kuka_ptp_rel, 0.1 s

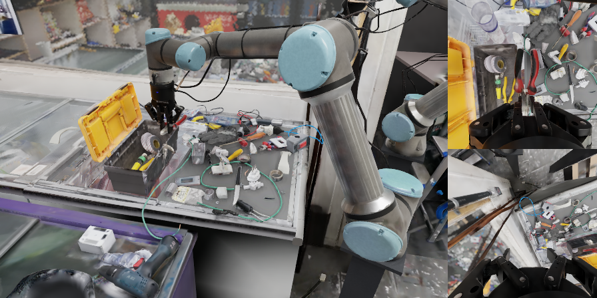R joints 76 -125 111 -105 -83 -11, 379 -231 418, 50 0 -87, 2 100 1, 88. L joints 85 -60 70 -100 -89 -112, 709 380 187, 0 2 -100, -96 -29 0, 22. Camera 26 1079 708, 46 -71 -53, -84 -54 0

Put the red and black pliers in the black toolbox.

L: PTP_REL {A1 1.63, A2 1.96, A3 -2.81, A4 0.89, A5 0.00, A6 1.42}
L: GRIP(0.3)
